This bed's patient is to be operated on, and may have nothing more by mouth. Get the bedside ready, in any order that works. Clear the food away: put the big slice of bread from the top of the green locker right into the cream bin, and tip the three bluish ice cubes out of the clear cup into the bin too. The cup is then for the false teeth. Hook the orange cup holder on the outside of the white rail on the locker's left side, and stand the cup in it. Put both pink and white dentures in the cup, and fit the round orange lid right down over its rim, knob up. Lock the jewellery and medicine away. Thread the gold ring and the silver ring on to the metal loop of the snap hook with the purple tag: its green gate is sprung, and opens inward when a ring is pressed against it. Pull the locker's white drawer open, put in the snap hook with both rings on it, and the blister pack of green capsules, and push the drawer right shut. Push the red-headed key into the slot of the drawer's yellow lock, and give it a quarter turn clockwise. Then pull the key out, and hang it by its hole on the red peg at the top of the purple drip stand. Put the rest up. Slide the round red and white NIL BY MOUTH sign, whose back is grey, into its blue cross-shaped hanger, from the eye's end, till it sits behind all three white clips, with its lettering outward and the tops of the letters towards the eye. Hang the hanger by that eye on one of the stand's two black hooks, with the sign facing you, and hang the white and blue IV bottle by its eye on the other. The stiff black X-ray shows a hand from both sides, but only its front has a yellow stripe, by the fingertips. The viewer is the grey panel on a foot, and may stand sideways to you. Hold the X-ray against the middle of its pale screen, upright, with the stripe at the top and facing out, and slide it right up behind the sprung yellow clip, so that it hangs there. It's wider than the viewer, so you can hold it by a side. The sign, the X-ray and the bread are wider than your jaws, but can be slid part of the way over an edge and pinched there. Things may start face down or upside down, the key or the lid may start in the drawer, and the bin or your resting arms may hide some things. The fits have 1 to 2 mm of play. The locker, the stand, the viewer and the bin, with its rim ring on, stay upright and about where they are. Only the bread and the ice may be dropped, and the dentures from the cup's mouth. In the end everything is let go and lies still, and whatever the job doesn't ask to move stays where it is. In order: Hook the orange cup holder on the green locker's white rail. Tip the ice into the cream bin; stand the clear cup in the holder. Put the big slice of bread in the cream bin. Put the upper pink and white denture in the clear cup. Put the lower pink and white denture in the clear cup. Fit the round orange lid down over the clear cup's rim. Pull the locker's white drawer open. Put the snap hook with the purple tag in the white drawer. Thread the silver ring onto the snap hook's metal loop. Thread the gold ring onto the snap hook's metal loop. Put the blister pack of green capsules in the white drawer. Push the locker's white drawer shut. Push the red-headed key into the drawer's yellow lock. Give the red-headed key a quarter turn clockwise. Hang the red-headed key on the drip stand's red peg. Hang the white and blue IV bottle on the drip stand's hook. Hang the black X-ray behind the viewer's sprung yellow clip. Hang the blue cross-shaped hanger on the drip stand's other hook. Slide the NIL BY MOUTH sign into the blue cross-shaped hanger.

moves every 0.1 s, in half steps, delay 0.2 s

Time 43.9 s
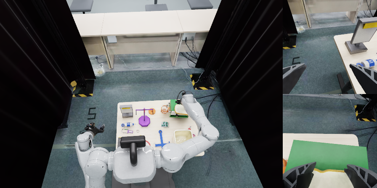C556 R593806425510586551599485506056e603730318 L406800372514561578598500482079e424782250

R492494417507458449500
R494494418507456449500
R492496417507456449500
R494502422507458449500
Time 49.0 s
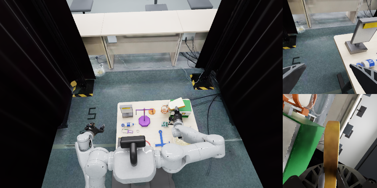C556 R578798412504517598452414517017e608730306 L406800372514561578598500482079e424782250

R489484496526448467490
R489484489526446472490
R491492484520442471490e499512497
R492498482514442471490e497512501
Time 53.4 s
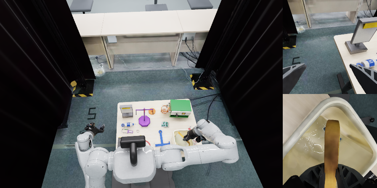C556 R585823346458591495435466433016e609704296 L406800372514561578598500482079e424782250

R499498504
hold
hold
hold
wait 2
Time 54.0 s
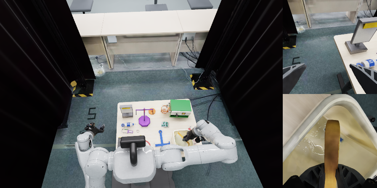C556 R585824346458591495435466432016e609707296 L406800372514561578598500482079e424782250

hold
hold
R500498500500500500535
R500500500500500500535
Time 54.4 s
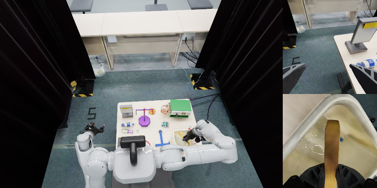C556 R585824346458591494435466432016e609707296 L406800372514561578598500482079e424782250

R500500500500500500526
R500500500500500500507
hold
hold
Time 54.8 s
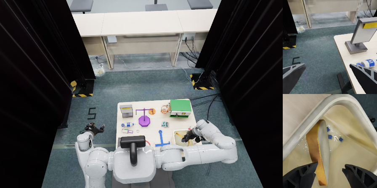C556 R585824346458591494435466432049e609707296 L406800372514561578598500482079e424782250

hold
hold
hold
hold
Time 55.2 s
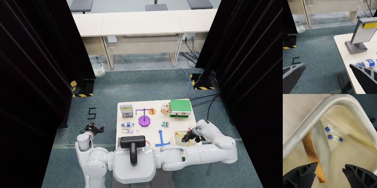C556 R585824346458591494435466432049e609705296 L406800372514561578598500482079e424782250

hold
R500472500500500500507
R500444500500500500507
R504426501
R504422501
R513442510500500496500e477440510
R521466517499500491500e483462517
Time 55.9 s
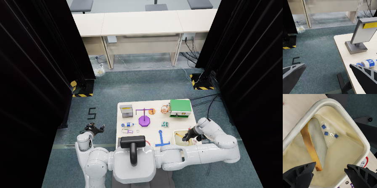C556 R585811346458590494435465433056e607697296 L406800372514561578598500482079e424782250

R545492533496496483500
R566502552497496480500
R564504566501494481500
R560504565502490484500e501528546
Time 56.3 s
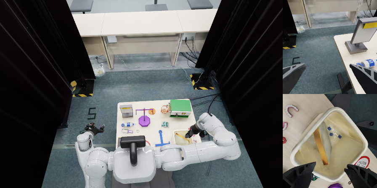C556 R594807353468594492433471432056e605694299 L406800372514561578598500482079e424782250

R546506557504490489500e498520544
R540512541502492490500
R528516537503496493500
R523518535507498494500
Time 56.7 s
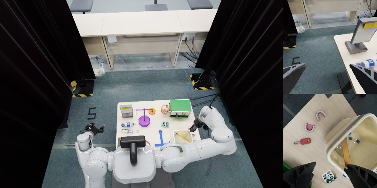C556 R603807363477597492435479427056e606699305 L406800372514561578598500482079e424782250

R522518532508496497500
R522518530508496497500
R527524530509498495500
R529530531510496496500
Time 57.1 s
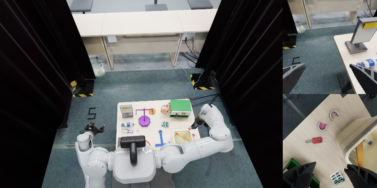C556 R609811372481598497436486424056e606704309 L406800372514561578598500482079e424782250

R532528500506494502500
R534524468502492507500
R539530451504492512500
R539534445507492520500
